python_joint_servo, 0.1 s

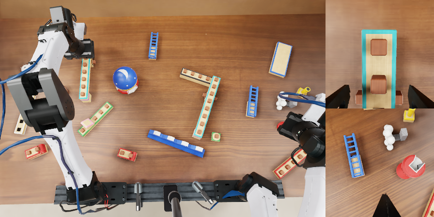R joints -31 49 47 -53 -2 -2, 202 -364 193, 50 -27 -82, -47 -89 1, 0. L joints 10 136 112 -46 2 7, 533 333 55, 34 1 -94, 3 -100 0, 56. Camera 61 29 780, 30 -1 -95, -2 -100 0
right.servo_j([-0.535, 0.852, 0.816, -0.925, -0.033, -0.043])
right.gripper.move(0.000)
left.servo_j([0.168, 2.368, 1.956, -0.811, 0.030, 0.131])
left.gripper.move(0.056)

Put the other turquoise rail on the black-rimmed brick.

left.servo_j([0.166, 2.377, 1.921, -0.785, 0.025, 0.130])
